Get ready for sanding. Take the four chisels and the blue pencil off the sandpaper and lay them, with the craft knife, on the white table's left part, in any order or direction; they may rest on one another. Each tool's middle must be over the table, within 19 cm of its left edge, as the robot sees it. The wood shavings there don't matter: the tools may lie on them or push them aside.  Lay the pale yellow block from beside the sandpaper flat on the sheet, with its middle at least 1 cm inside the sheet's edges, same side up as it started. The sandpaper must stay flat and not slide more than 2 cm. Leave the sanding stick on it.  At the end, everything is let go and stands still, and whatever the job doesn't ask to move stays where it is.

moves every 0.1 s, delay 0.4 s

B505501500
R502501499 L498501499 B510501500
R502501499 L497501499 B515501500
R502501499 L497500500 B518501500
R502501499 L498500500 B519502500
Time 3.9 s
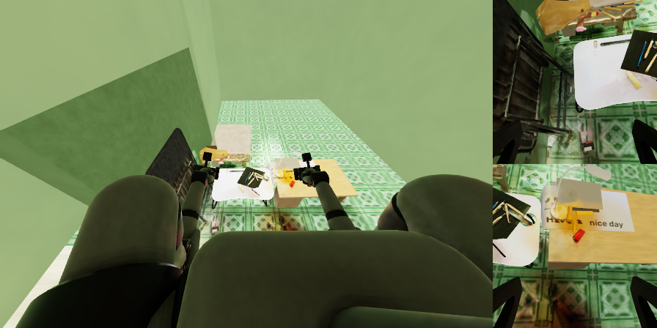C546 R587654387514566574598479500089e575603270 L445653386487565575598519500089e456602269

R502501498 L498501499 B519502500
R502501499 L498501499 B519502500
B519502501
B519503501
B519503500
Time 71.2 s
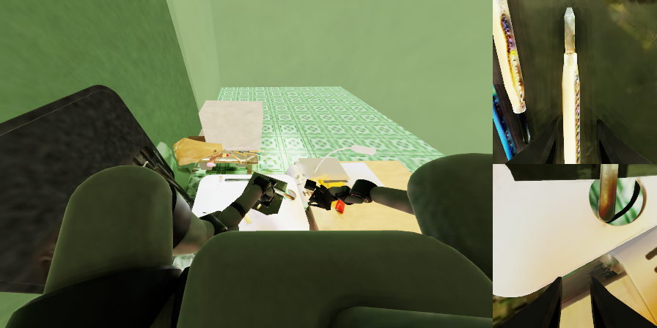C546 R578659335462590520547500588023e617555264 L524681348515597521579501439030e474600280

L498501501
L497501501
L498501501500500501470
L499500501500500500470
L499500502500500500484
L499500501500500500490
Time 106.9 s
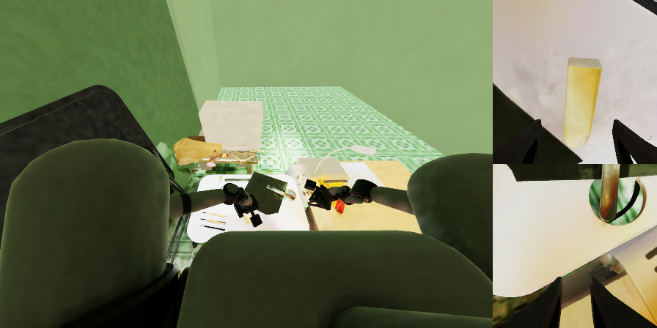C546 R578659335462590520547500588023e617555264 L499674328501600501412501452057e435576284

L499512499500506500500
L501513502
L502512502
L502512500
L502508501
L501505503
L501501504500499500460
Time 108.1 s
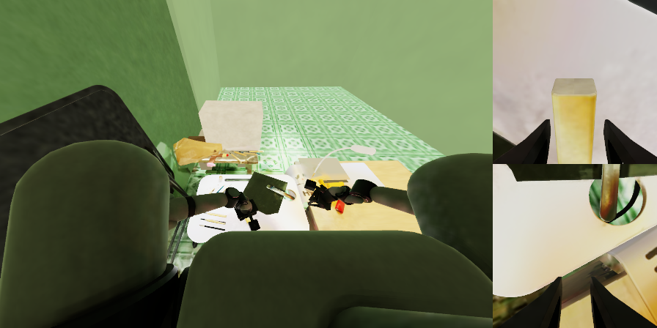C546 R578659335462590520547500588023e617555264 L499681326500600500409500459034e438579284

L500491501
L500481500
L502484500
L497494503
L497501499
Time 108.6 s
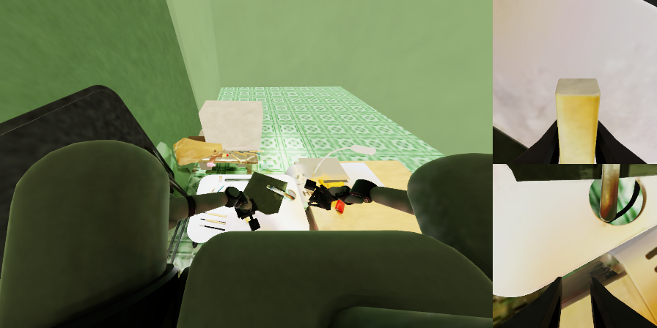C546 R578659335462590520547500588023e617555264 L499681327500600500409500459026e438579284

L498502498
L498502498
L498502498
L498502498
L499501499
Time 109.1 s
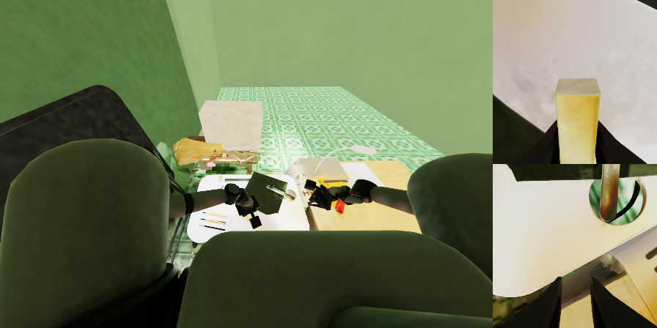C546 R578659335462590520547500588023e617555264 L500676328501600501409501459026e436577284

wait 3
L507501513
L514501527
L517499527
L523495529
L522498530
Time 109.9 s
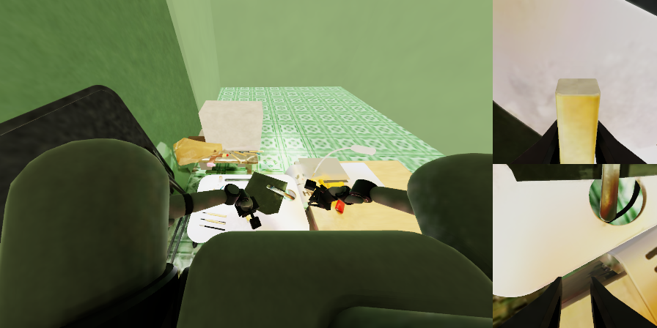C546 R578659335462590520547500588023e617555264 L499677327500600500409500459026e437577285

L520498534
L516496525
L515498520
L512502518
L511502519
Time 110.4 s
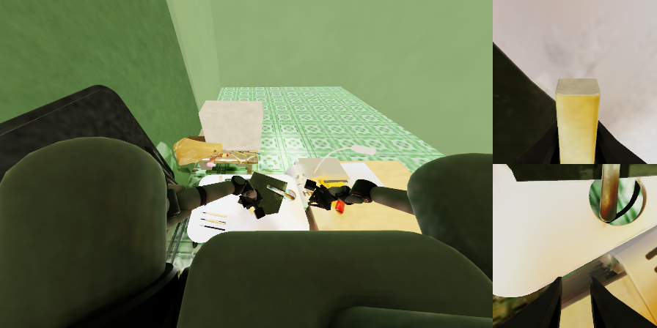C546 R578659335462590520547500588023e617555264 L505677340499600499409499458026e446579290

L513499517
L512498515
L507499511
L506501508
L505504506
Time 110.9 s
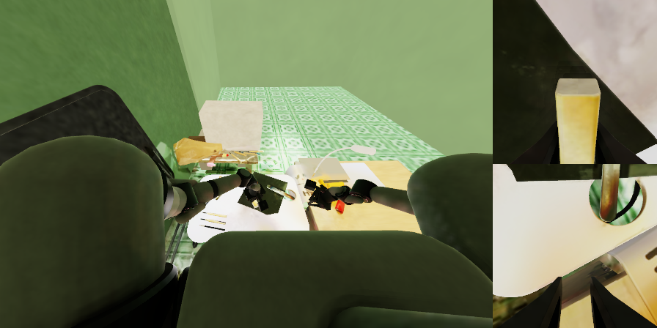C546 R578659335462590520547500588023e617555264 L510678348499600499409499458026e456580295

L505505506
L506506506
L506506506
L506503504501501498522
L505501501500501498522
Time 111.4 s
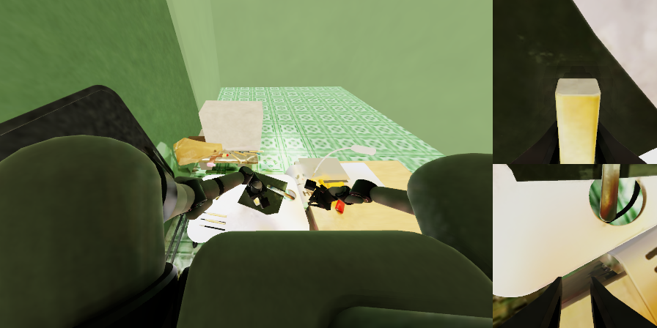C546 R578659335462590520547500588023e617555264 L512679352499600500409499458026e461580297

L503501500500500499520
L503501501
L503501501
L503501500
L501502500
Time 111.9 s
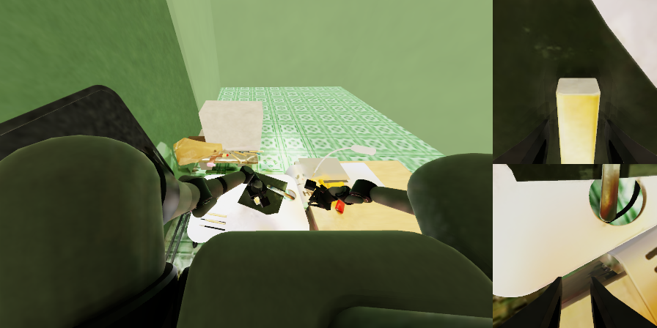C546 R578659335462590520547500588023e617555264 L513680354500600500409500459045e464580298

L500502500
hold
hold
hold
hold
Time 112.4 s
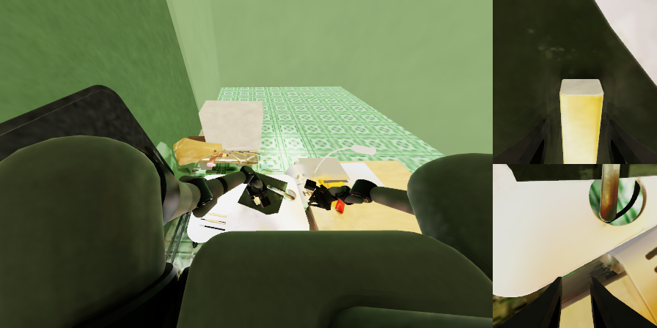C546 R578659335462590520547500588023e617555264 L513680354500600500409500459047e464580298

L500488500
L500475500
L498461494500501500524
L491455491501500501524
L488461487500500502513
L486470484
L490485488
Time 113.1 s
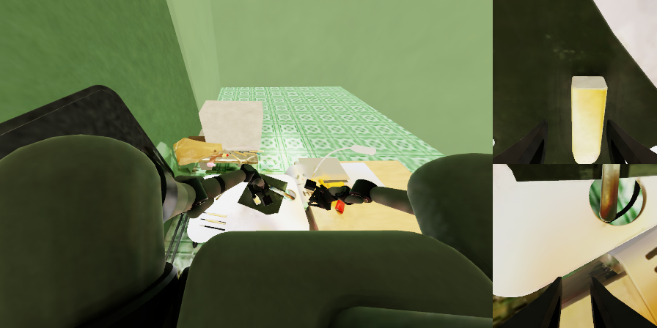C546 R578659335462590520547500588023e617555264 L516673353502600500409502459052e460579297

L494497494
L496503498
L498502497
L498502497
L499502497
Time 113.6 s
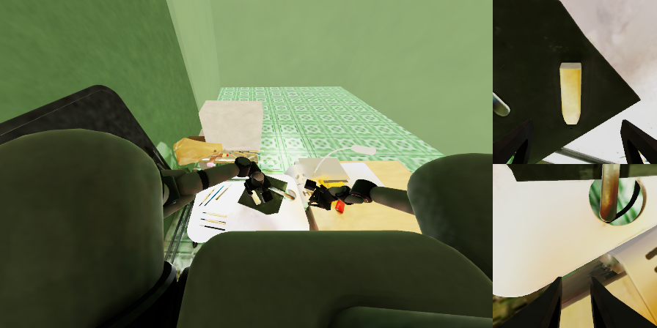C546 R578659335462590520547500588023e617555264 L513657348501600501409502459070e446573295

L500501498
hold
hold
hold
hold
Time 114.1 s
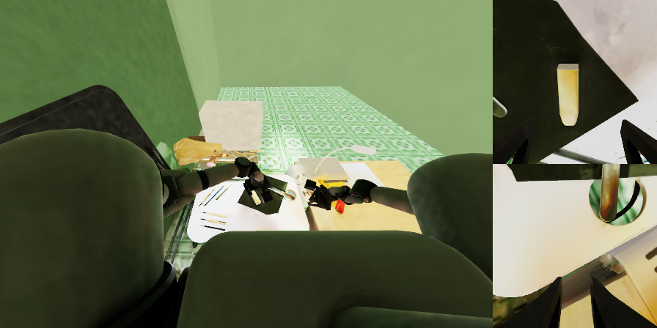C546 R578659335462590520547500588023e617555264 L512658348501600501409501459070e446573295

hold
hold
hold
hold
hold
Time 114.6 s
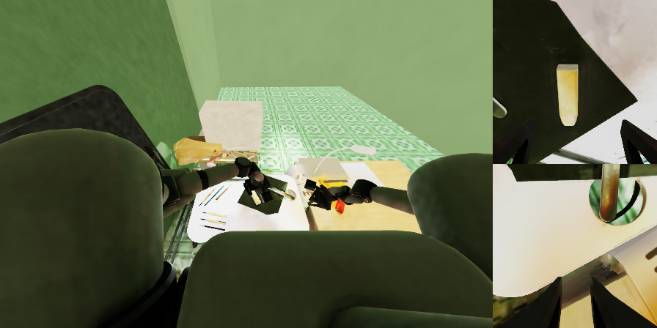C546 R578659335462590520547500588023e617555264 L512658348501600500409501459070e446573295

hold
hold
hold
hold
hold
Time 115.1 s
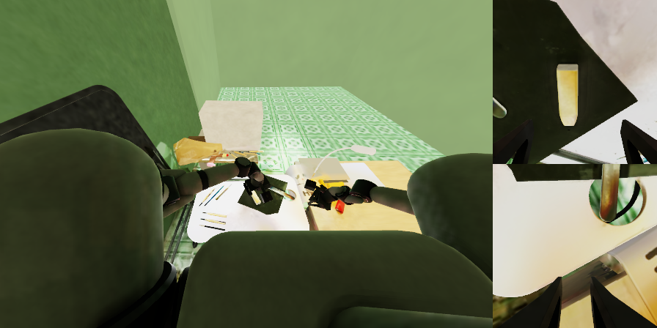C546 R578659335462590520547500588023e617555264 L512658348501600500409501459070e446573295

hold
hold
hold
hold
hold
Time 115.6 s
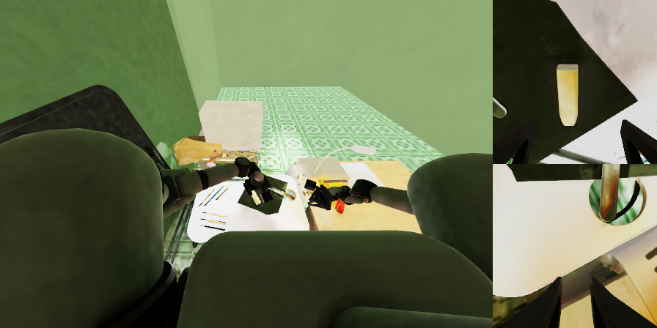C546 R578659335462590520547500588023e617555264 L512658348501600500409501459070e446573295

done
